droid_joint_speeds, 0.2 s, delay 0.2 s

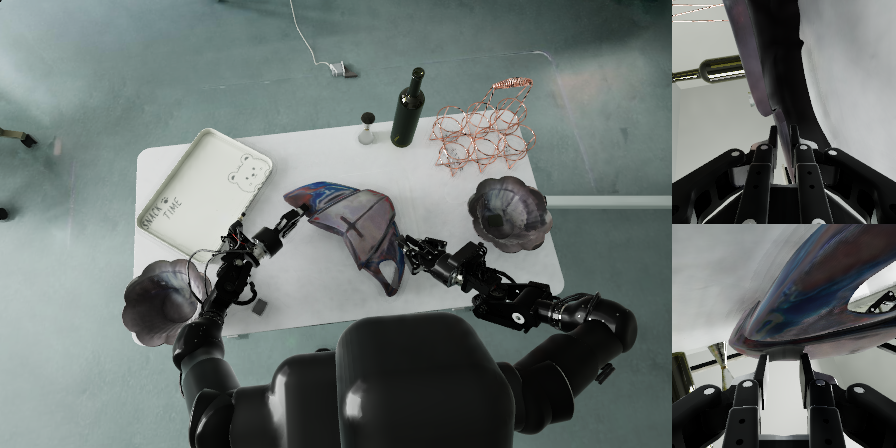R joints 32 -44 2 93 -101 -26 -2, 358 -149 87, 68 62 -40, -53 79 32, 26. L joints -28 11 -45 -40 70 -26 -34, 477 119 76, 67 -71 -19, -3 23 -97, 15. Camera 74 49 1166, 31 -1 -95, -8 -100 -1

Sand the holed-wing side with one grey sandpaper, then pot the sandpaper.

[-0.02, 0.09, 0.00, -0.09, -0.02, -0.02, 0.00, 1.00, 0.00, 0.00, 0.00, -0.01, -0.01, 0.00, 0.01, 1.00]
